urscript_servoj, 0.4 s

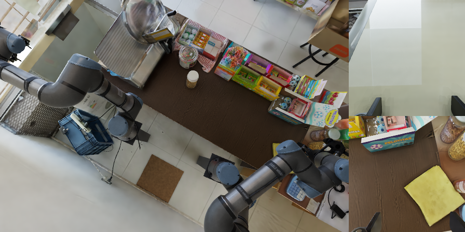R joints -120 -62 -115 -78 94 -13, 251 -619 333, 25 -8 -96, -29 -96 0, 87. L joints -3 -108 -78 -76 89 5, 171 987 281, 2 14 -99, 99 -15 0, 88. Camera 12 -10 1330, 15 6 -99, 39 -92 0
servoj([-2.1022, -1.0879, -1.9992, -1.3695, 1.6334, -0.2291]) # right
rq_move(2) # right
servoj([-0.0549, -1.8822, -1.3634, -1.3224, 1.5595, 0.0954]) # left
rq_move(0) # left

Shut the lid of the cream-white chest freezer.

rq_move(0) # right
servoj([-0.0436, -1.7796, -1.6566, -1.1373, 1.5574, 0.1055]) # left
